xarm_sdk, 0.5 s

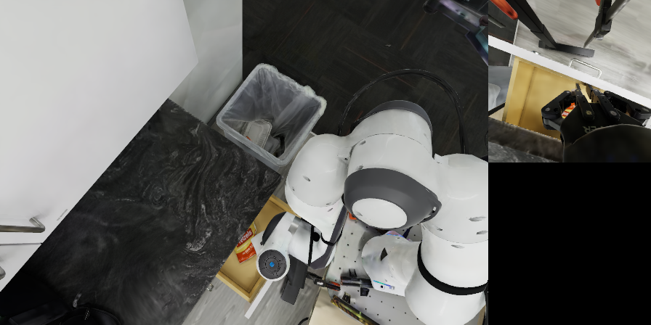R 290 126 -59, -14 -5 -99, -15 99 -3, 22. Camera 426 112 998, 10 -24 -97, -92 -40 1
arm.set_servo_cartesian([290.3, 126.0, -59.5, -178.5, -8.2, -171.6])
arm.set_gripper_position(209)

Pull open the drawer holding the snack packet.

arm.set_servo_cartesian([284.9, 147.9, -55.9, -188.3, -8.4, -169.4])
